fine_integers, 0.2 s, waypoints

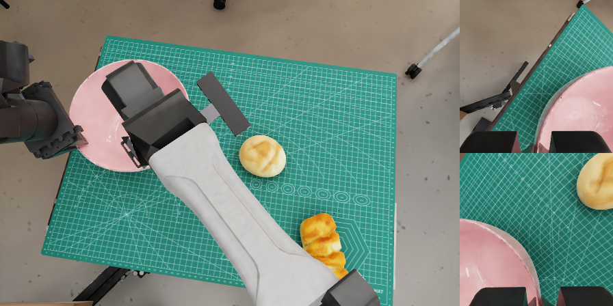R 376 123 83, 32 4 -95, -68 -69 -26, 5. L 391 264 75, 41 1 -91, 56 -79 24, 5. Camera 197 -14 690, 32 4 -95, 13 -99 0
37602,12285,8295,-27118,11571,-4147,531,39109,26369,7471,27963,9551,5992,523

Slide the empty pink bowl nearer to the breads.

36300,10878,7577,-27359,11647,-4133,417,37607,25096,7583,27987,9525,5799,403
